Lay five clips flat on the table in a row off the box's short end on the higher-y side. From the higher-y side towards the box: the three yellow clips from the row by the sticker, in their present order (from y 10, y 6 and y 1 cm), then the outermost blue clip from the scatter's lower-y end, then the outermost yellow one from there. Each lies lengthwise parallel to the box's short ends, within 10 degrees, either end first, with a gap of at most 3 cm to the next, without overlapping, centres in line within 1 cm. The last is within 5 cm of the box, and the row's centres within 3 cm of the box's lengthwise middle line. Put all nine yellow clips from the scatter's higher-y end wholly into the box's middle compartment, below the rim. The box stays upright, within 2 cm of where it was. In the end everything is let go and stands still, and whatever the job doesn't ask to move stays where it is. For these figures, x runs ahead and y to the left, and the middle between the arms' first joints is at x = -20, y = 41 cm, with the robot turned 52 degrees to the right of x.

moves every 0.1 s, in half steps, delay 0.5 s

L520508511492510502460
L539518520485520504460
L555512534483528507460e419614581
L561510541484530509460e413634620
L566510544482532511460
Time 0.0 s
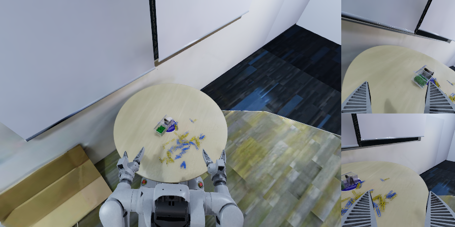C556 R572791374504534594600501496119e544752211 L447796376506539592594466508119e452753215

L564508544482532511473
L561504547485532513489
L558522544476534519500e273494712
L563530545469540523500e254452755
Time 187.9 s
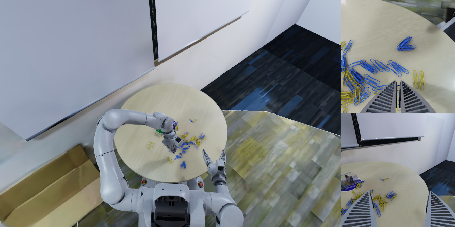C556 R572791374504534594600501496119e544752211 L510819384515598489436501423006e444678359

L497484578519500517500
L497490549512500511500
L498488551512500511500
L492486569517500516500
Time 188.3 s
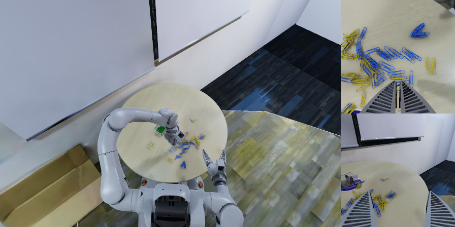C556 R572791374504534594600501496119e544752211 L510816396507600497436502423006e451677359

L491484579519498517500
L495490549512500511500
L491494548512500511500
L483492565515500515500
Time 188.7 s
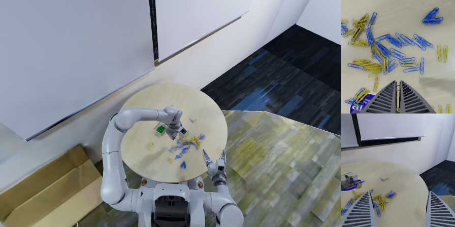C556 R572791374504534594600501496119e544752211 L509813407498600506436503423006e458677358

L484488575518498518500
L490494546512500511500
L483500542511500509500e517518501
L464500558514498513500
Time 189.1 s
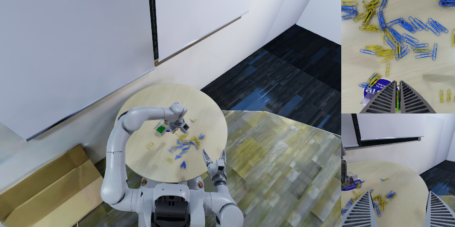C556 R572791374504534594600501496119e544752211 L508811418489598515436504423006e466679357

L461502559512498513500
L477502538508500508500
L488516524505500505500
L488528522505500505500
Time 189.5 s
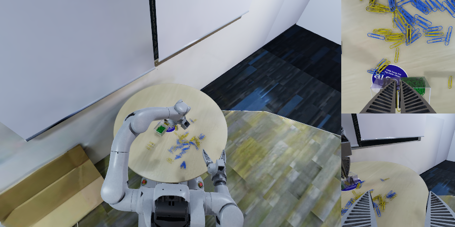C556 R572791374504534594600501496119e544752211 L505809429481595523436506423006e473682357

L487530520505500505500
L490524517505500505500
L492516515
L496514509
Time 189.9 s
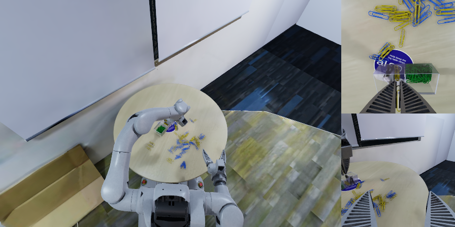C556 R572791374504534594600501496119e544752211 L500810437475592528437506423006e475686357

L498512507
L498512507
L498510509
L498510507
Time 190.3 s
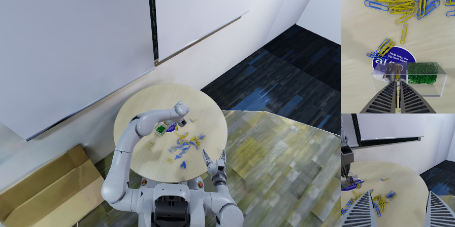C556 R572791374504534594600501496119e544752211 L498815439472591530437507422006e477690358

L498510507
L496510507
L498504507
L498500507
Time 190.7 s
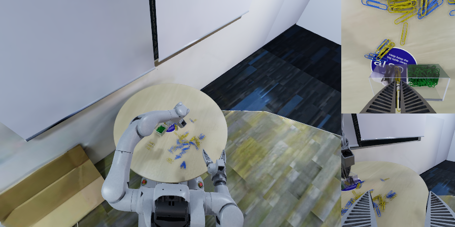C556 R572791374504534594600501496119e544752211 L498817439472591530437507422006e477692358

L498498509
L498498509
L498500507
hold
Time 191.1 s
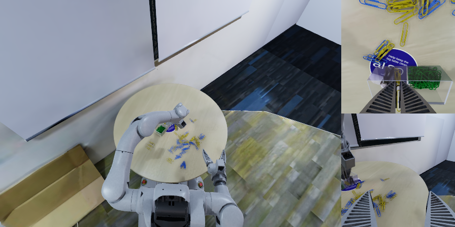C556 R572791374504534594600501496119e544752211 L498819439472591530437506422006e477694358

hold
hold
hold
L500500500500500500506
L500500500500500500506
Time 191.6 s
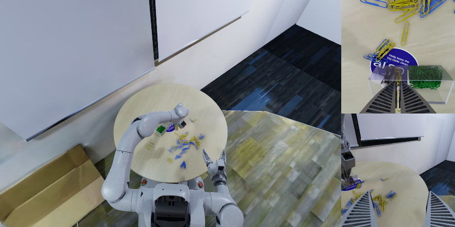C556 R572791374504534594600501496119e544752211 L497819440472591531437507423006e478694358

hold
hold
hold
hold
L500476500
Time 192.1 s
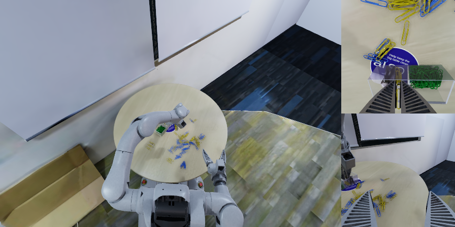C556 R572791374504534594600501496119e544752211 L497819440472591531437507423010e478694358

L501452498
L518450476495500495500
L534462453488500489500
L536474450488500489500
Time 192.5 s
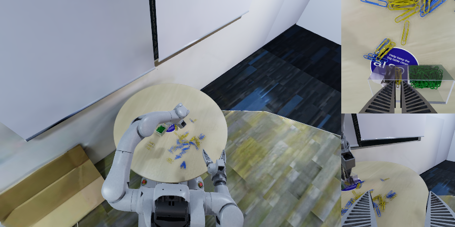C556 R572791374504534594600501496119e544752211 L497819440472591531437507423011e477693358

L526488445488500489506
L524500431486500487506
L522502429488500487500
L513504430487500485500
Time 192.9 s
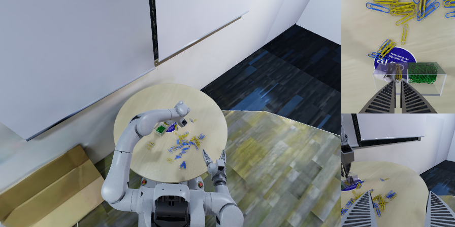C556 R572791374504534594600501496119e544752211 L501811436475593529437507423011e475687357

L505508428485498485500
L500508427484498486500
L500510425483500484500
L500512425485500483500e428494510
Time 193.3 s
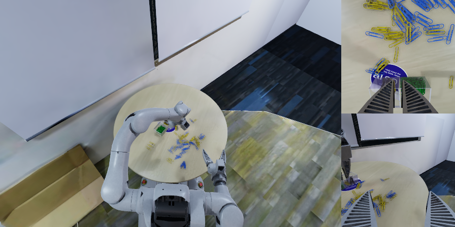C556 R572791374504534594600501496119e544752211 L507811424483596521436506423016e470681357

L500512425485498483500
L491514426483498484500
L493514423483498484500
L497512422483500484500
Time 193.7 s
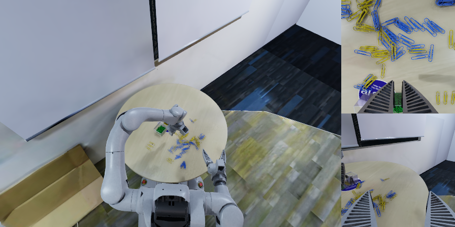C556 R572791374504534594600501496119e544752211 L507813410492599511437504423016e460678358

L497514422485500483500
L497514422485498483500
L496512420484498486500
L498512426486500487500
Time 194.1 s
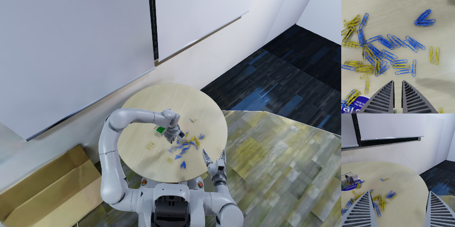C556 R572791374504534594600501496119e544752211 L506816395503600501437503422016e447678359

L498512434488500489500e448524498
L499510444489498491500e454526499
L496510457492498492500
L500506469495500495500
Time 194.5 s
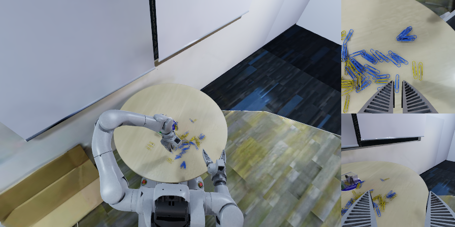C556 R572791374504534594600501496119e544752211 L505819381513599492438502422016e436679359

L502510477
L502512485497500497500
L499514488
L502512491
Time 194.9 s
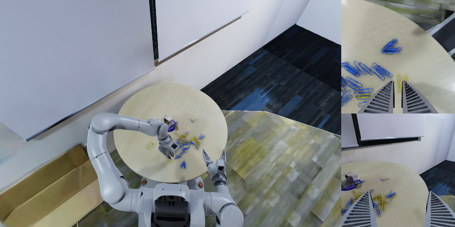C556 R572791374504534594600501496119e544752211 L505821370519597485438501422016e429683359

L502510491497500497500
L502508491
L502508493
L502508493
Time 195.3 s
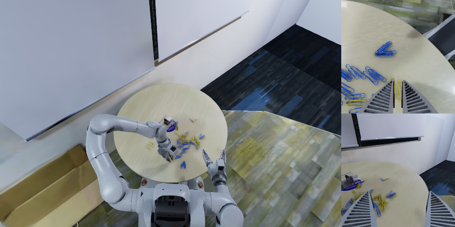C556 R572791374504534594600501496119e544752211 L504824367521596484438500422016e427684359

L500506494
L499502496
hold
hold
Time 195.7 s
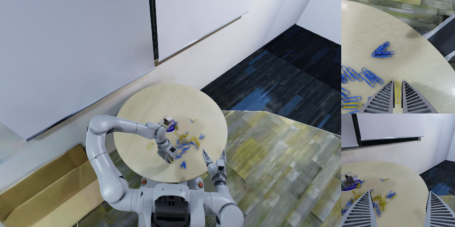C556 R572791374504534594600501496119e544752211 L504826366522596483438500422016e426686359

hold
L499504498
L499508498
L501508498
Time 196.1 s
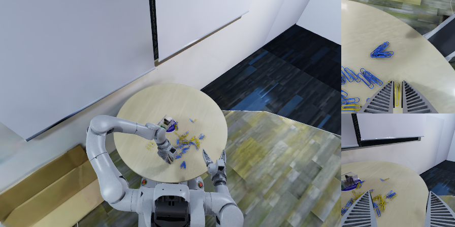C556 R572791374504534594600501496119e544752211 L504827365522596483438500422016e426687359

L501508498
L500508500
L500506500
L502504501
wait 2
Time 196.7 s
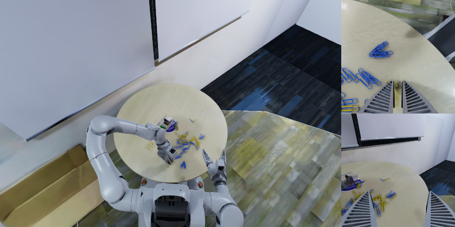C556 R572791374504534594600501496119e544752211 L504828364522596483438500422016e426688360

L502502501
hold
hold
hold
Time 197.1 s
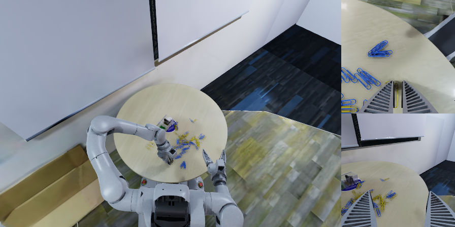C556 R572791374504534594600501496119e544752211 L504829364522596482438500421016e426688360

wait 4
L500502500499502498492
L500502500499502498492
hold
L499500502
L498496501
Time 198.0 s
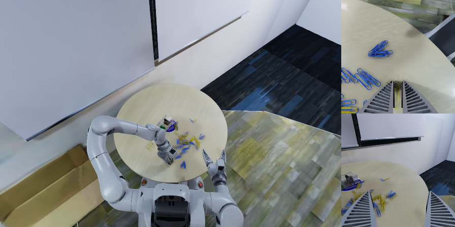C556 R572791374504534594600501496119e544752211 L504829365522596482438500422016e426688360

L498494501
L500488500
L499480498
L502468514
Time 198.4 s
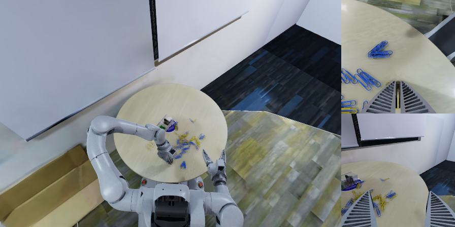C556 R572791374504534594600501496119e544752211 L504829364523596482437500422006e426689360

L502460530
L503472524
L502488506
L501496496
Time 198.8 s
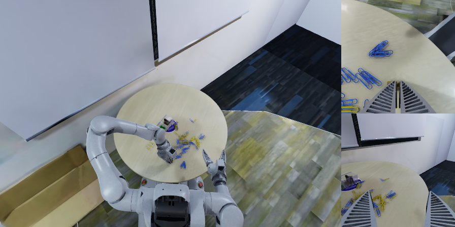C556 R572791374504534594600501496119e544752211 L504828365523596483437501422006e426687360

L501496496
L503496495
L503496495
hold
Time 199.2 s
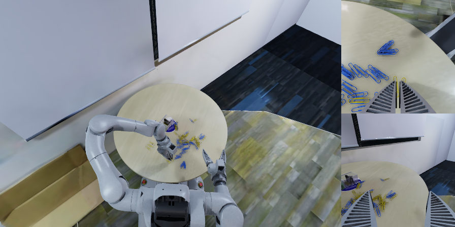C556 R572791374504534594600501496119e544752211 L504823369523596483437501422006e425685359

hold
hold
hold
L503506503500492500510
L506512507500486500510
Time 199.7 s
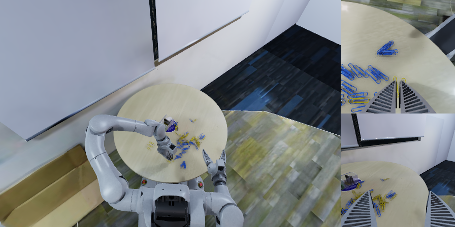C556 R572791374504534594600501496119e544752211 L505823369523596482437500422006e425685359

L504514505501486502506
L502510501501492502500
L502510499500494500500
L502512501500490500500
L501512502500488500500
L501512502501490502500
L501510502501492502500
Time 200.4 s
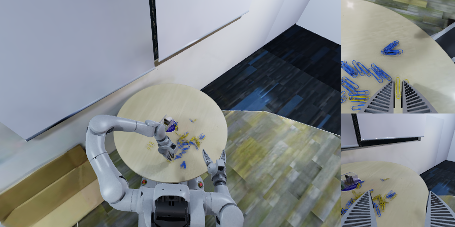C556 R572791374504534594600501496119e544752211 L506824370524596484444500417015e425686359

L500506500
L499504498
hold
hold
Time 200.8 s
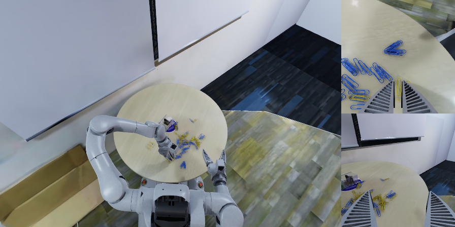C556 R572791374504534594600501496119e544752211 L507826371525596486450501414015e425687359

hold
hold
hold
hold
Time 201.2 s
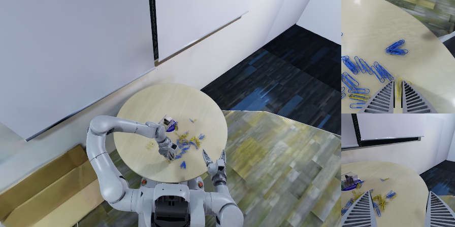C556 R572791374504534594600501496119e544752211 L507827371525596487451501413015e426688360

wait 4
L499504498500504500500
L499508496500506500500
L499510498500506500500
L499510502
L499508502
L499508502
L499506504
L497504505
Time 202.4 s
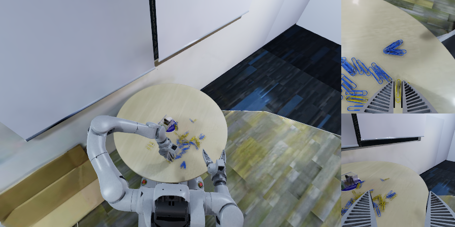C556 R572791374504534594600501496119e544752211 L507828370525596486449500414015e426688360

L497504505
L499504504
L499504504
L500502506
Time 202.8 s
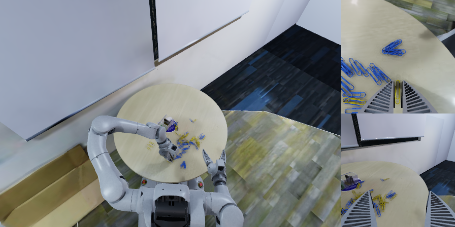C556 R572791374504534594600501496119e544752211 L507829369524596485449500414015e427689360

L500502506
L499502504
L499502502
L499502502
